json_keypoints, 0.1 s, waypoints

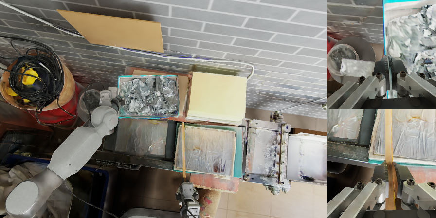R 365 -61 134, 55 9 -83, 17 -98 1, 11. L 700 305 100, 46 8 -88, 17 -99 0, 2. Camera 459 47 1253, 18 3 -98, 14 -99 0
{"right": {"points": [298.5, -72.1, 233.6, 362.0, -46.2, 134.0, 367.4, -76.6, 134.3]}, "left": {"points": [644.5, 295.4, 205.5, 701.8, 293.9, 99.5, 698.0, 315.7, 99.5]}}

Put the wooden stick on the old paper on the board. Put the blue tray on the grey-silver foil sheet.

{"right": {"points": [310.6, -55.6, 234.1, 375.8, -33.7, 135.3, 380.2, -53.2, 135.9]}, "left": {"points": [627.8, 298.3, 203.5, 685.0, 296.4, 97.5, 682.1, 316.2, 97.5]}}
